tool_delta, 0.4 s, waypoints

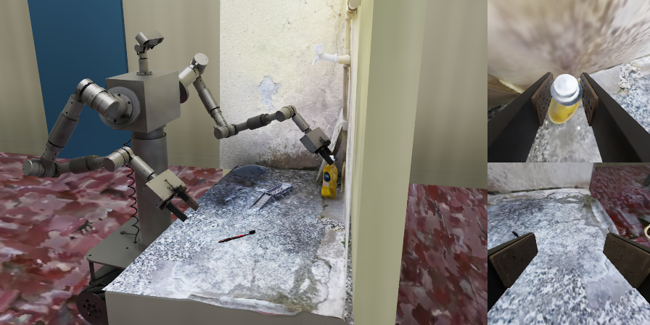R -187 680 1374, 74 60 -29, -36 0 -93, 78. L 397 681 1892, 61 68 -39, -53 -1 -85, 30. Camera 859, 0 34 94, 100 0 0

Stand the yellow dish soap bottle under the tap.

R500500500500500500500 L500499500500500501530
